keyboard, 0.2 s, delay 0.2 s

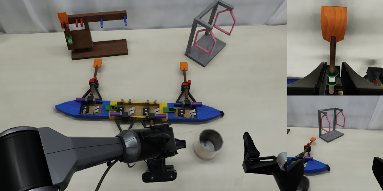R 302 508 199, -3 23 97, 100 -8 5, 100. L 35 656 228, -2 95 30, -100 -2 -1, 23. Camera 713, 1 85 52, 100 -2 0

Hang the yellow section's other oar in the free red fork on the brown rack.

L> f5 w1
